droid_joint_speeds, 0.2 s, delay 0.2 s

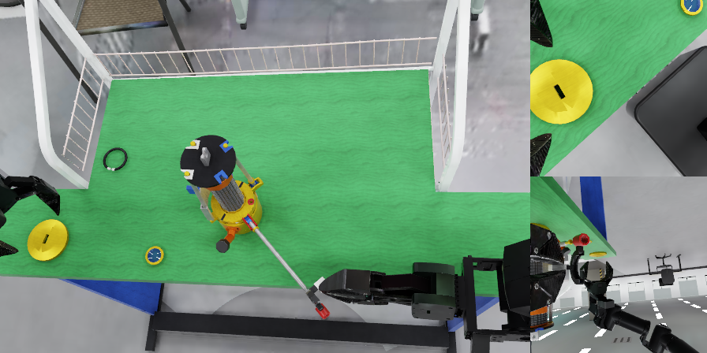R joints -18 -63 46 -84 74 -66 -48, 299 -152 144, 1 99 -10, 11 10 99, 7. L joints -65 67 -94 -75 -5 -35 -65, 376 384 30, -16 -20 -97, -77 64 -1, 94. Camera 160 -200 874, 38 19 -91, 10 -98 -16

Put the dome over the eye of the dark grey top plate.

[0.00, 0.00, 0.00, 0.00, 0.00, 0.00, 0.00, 1.00, 0.04, -0.03, -0.02, 0.03, -0.04, 0.01, 0.07, 0.00]
